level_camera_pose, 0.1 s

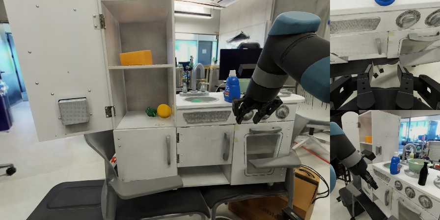R 265 169 502, 2 85 52, 100 0 -4, 45. Camera 406, -1 25 97, 100 4 0
R566542375502585552600500496045

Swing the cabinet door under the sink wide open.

R562559387498580560600500503045
